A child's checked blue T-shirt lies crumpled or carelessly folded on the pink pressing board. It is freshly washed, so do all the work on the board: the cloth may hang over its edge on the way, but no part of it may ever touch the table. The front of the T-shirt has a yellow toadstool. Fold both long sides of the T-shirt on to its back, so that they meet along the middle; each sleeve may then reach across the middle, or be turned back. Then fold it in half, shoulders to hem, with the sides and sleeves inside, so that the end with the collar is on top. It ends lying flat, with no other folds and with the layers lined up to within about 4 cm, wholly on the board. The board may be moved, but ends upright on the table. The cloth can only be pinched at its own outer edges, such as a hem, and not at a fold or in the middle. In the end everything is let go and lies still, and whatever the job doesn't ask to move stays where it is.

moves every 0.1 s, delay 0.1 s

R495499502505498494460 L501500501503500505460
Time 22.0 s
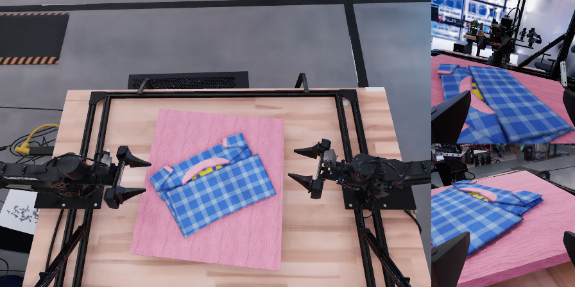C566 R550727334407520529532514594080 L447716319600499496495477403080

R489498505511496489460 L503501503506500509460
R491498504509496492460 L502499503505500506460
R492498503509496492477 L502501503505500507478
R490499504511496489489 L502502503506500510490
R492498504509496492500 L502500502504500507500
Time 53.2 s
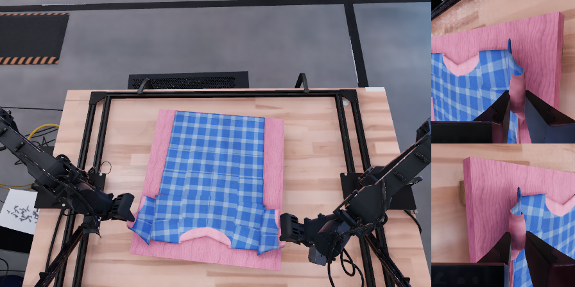C566 R539726278436576492423436510010 L436726290560575473423564507012

R499503494504499500490 L500504494503501500490
R500504495503500500490 L500503495503500499490
R499503496502500499490 L499503496
R499503496503500499490 L499503496503500500490
R499502496 L500504497503500500490
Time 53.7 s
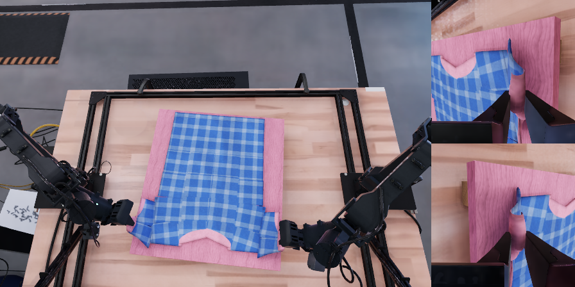C566 R538728276436577496423437505010 L436727287560576476424564511012

R499502496502499500490 L500503496503501500490
R499502496503499500490 L500503497
R499502496503500500490 L500503496502500500490
R499502496503500500490 L500503496502500500490
R499503497 L500503496503500500490
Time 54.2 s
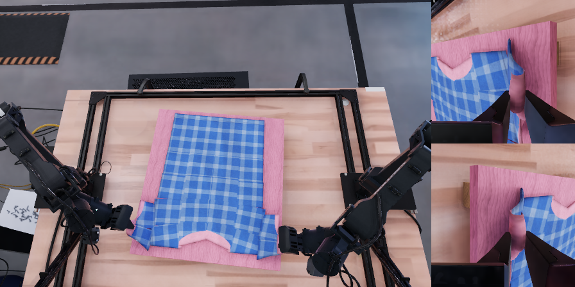C566 R538729274436577498423436502010 L436729285560577479424563515012

R499503497502500500490 L499503496503501500490
R499503496503499500490 L499503496503501500490
R499501497 L500502498
hold
hold
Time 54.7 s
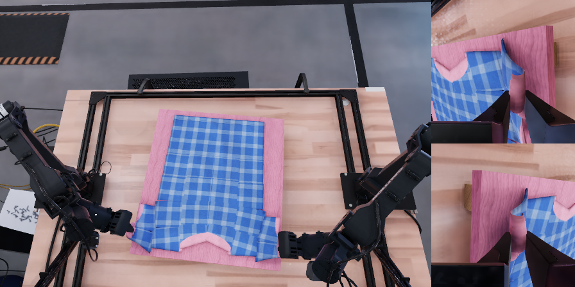C566 R538730272436577501423436499010 L436730284560578481424563518012

hold
hold
hold
R500500500500500500516 L500500500500500500516
R500500500499500500516 L500500500500500500516
R500500500500500500514 L500500500500500500513
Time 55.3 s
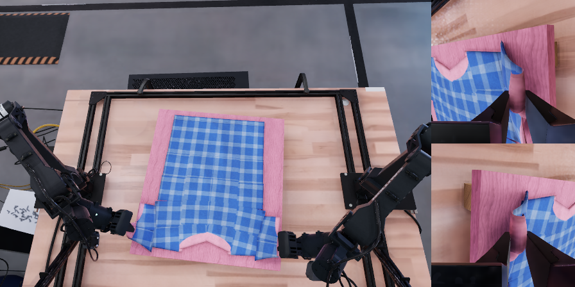C566 R538730272436577501423436499017 L436730284560578481424563518019

hold
hold
hold
hold
R506488500497503500500 L495488502498497500500
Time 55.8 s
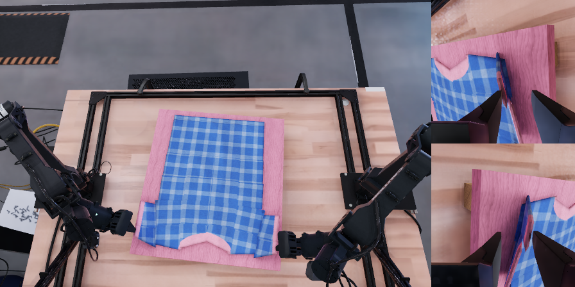C566 R538730272436577501423436499025 L436730284560578481424563518026

R511476500495505500500 L489476503495495500500
R508479500490509501500 L493479503491491501500
R502491501488511501500 L498491501488488502500
R497498501486514502500 L503498500487486502500
R497500500486514502500 L503500499486485502500
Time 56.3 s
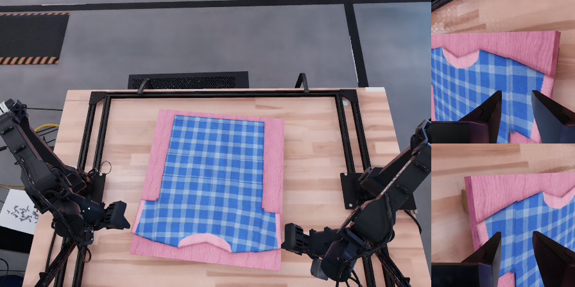C566 R540724272435576499425437521025 L434723284562576480422562495026

R496503501485514501500 L504502500486485502500
R496503501485514501500 L504503500485485502500
R496503501485514501500 L504503500485485502500
R496503500485514501500 L503504500486486502500
R496504500485514501500 L504504500485486502500
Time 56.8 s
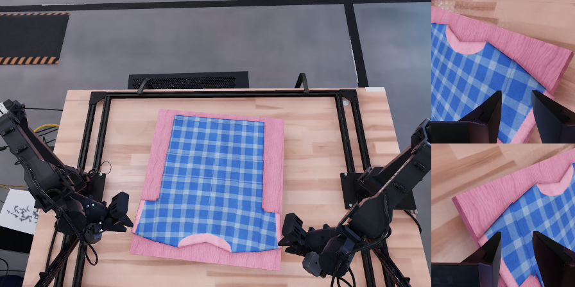C566 R538725273433574497435443551025 L435724284564574478425555464026

R496504500484514501500 L504505500485486503500
R496505502485514501500 L504504500485486503500
R495505501485513501500 L503504500485486503500
R496505501485513501500 L504505500486486502500
R497505500486512501500 L503505499487488502500
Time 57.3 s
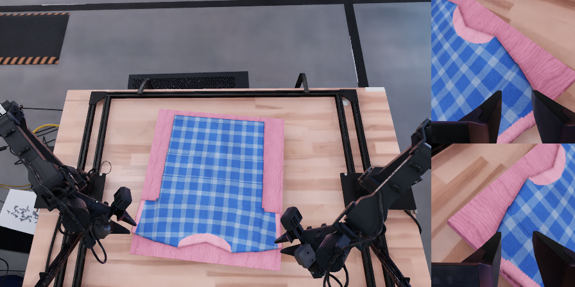C566 R536727273430571494452459578025 L437727284566571476435538435026

R498503501490508500500 L502504500491492502500
R498503501491507500500 L502502500492493501500
R497504501491507501500 L502503500491492501500
R497505500490508501500 L503504500490491502500
R498503500494506500500 L502503500493494501500
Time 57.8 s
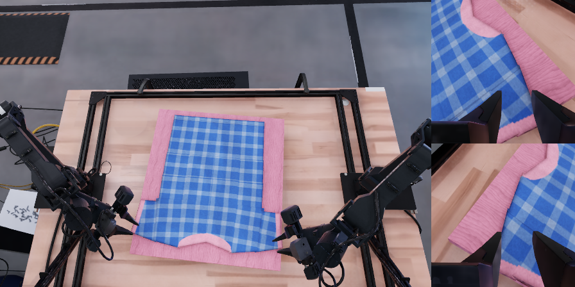C566 R534729274428569492467475591025 L439729284569568475447523418026

R499503500494506500500 L501503500494495501500
R499504501492506500500 L501504500493494501500
R498505501491507500500 L502504500491492502500
R498504500492506500500 L502502499492493501500
R499505501493506500500 L502503499493494501500
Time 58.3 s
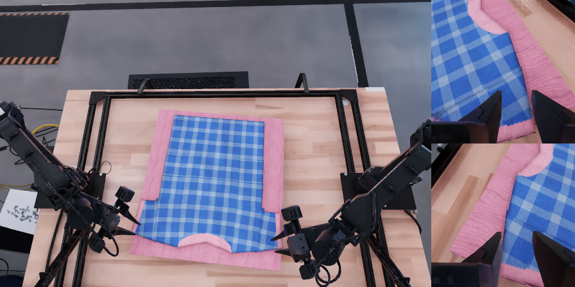C566 R534731274427568491477487596025 L440730284570567474456511411026

R498504500492506500500 L502504500493494502500
R498504500491507500500 L502504500492493502500
R498504500492506500500 L502504500492493501500
R499503500496503500500 L501502500496496500500
hold
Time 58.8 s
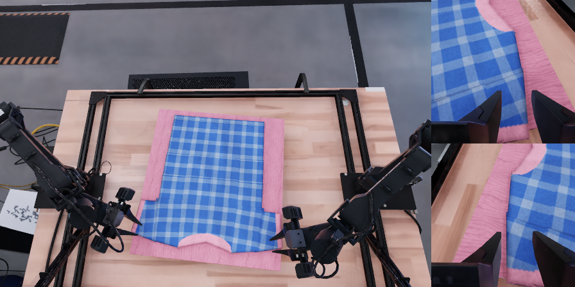C566 R533733274426566491486499599025 L440732284571565473465500406026

hold
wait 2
R500504501 L500503499
R500505500 L501506498
R500508500 L501508498
R500506499 L501507498500501500500
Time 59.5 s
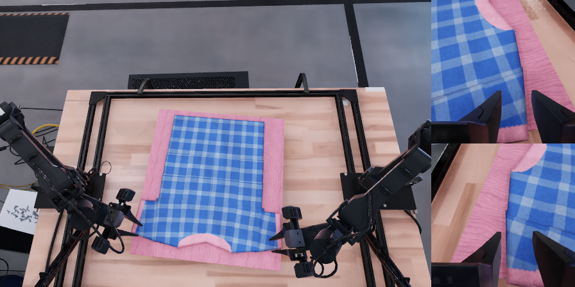C566 R533734274426566491487499599025 L441734284571565474465500406026

R499506500 L500507498
R500505499 L500506498
R500504499 L500506498
R500503500 L501505499
R500504500 L501505499
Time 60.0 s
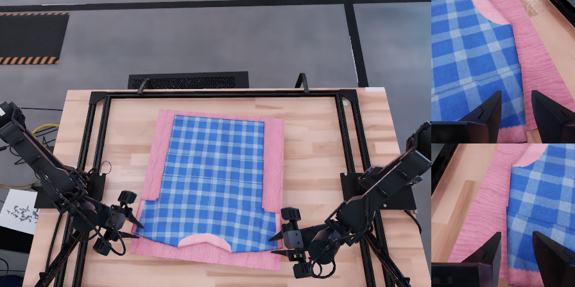C566 R532737274426566491487499599025 L441736283571565473464500407026

R500504500 L500505498
R499503500 L500504499
R500503500 L500503500
R500504500 L501504500
R500505499 L500505500
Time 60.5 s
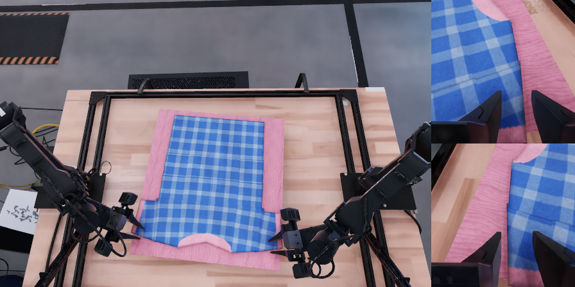C566 R532739274426566491487499599025 L441739283571565473465500407026

R500504500 L500505500
R500504499 L500505500
R500504500 L500504500
R500502500 L500503500
L500502500
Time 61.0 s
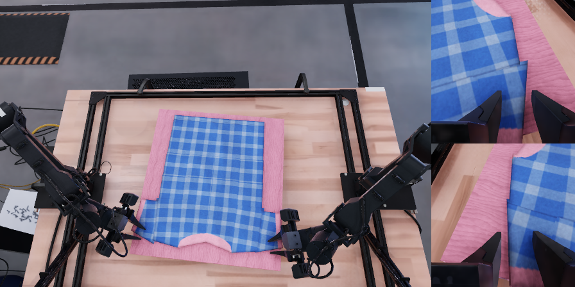C566 R532740274425566491487499599026 L441740282572564473465500406026

L499502501
hold
L500502501
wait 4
R500502501
R499503500
R500505500
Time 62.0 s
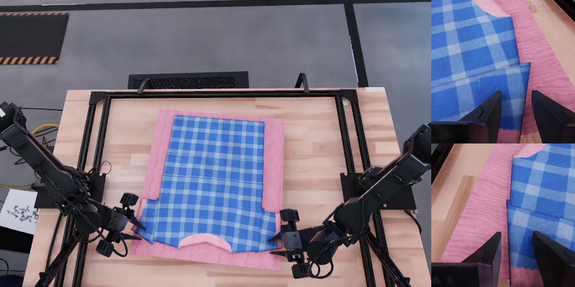C566 R532741274425565490487499599026 L441740282572564473465499406026

R500504500
R501503501
R501503502
R502503501
R502503501
